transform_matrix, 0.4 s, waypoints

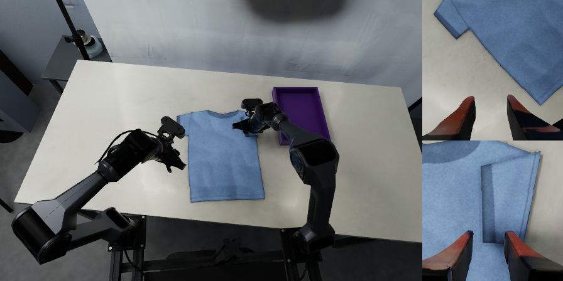R 424 -118 42, 23 12 -96, 17 -98 -8, 36. L 227 161 191, 32 -15 -94, -54 -84 -5, 35. Camera -104 21 952, 46 1 -89, 7 -100 2
right matrix: 0.958 0.167 0.233 0.424 0.142 -0.982 0.121 -0.118 0.249 -0.083 -0.965 0.042; gripper: 0.036
left matrix: 0.781 -0.536 0.321 0.227 -0.518 -0.843 -0.147 0.161 0.350 -0.051 -0.935 0.191; gripper: 0.035

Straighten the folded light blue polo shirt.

right matrix: 0.934 0.181 0.307 0.439 0.156 -0.982 0.106 -0.103 0.321 -0.051 -0.946 0.048
left matrix: 0.752 -0.554 0.358 0.222 -0.504 -0.833 -0.229 0.147 0.425 -0.008 -0.905 0.219; gripper: 0.036
